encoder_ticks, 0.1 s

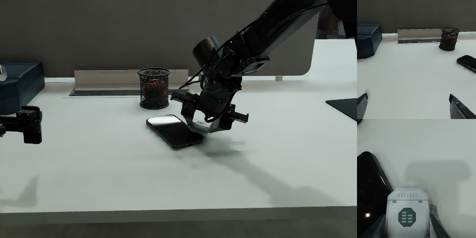R joints 32 115 75 -11 7 38, 440 -50 28, 56 23 -79, -4 -95 -31, 44. L joints -1 1 0 -6 5 0, 245 285 134, 98 -9 -15, -9 -100 1, 87. Camera -333 -13 379, 92 2 -40, 2 -100 0
2418,3355,2898,1923,2125,2481,44,2035,2055,2053,1984,2102,2050,87

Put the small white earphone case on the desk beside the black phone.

2417,3360,2900,1926,2125,2480,0,2035,2055,2053,1984,2102,2050,87
